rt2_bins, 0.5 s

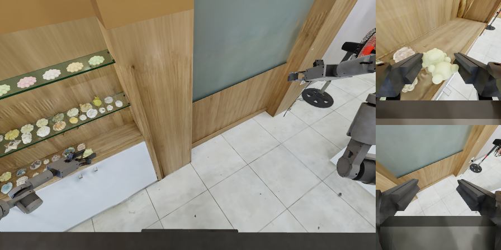R 739 -465 507, 73 -2 -68, -2 -100 1, 74. L 624 569 90, 80 -28 -53, -33 -94 0, 57. Base. Camera 106 2 967, 64 1 -77, 0 -100 -1

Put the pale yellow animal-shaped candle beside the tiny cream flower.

0 128 128 128 128 128 128 0 130 127 127 128 128 127 74 128 128 128
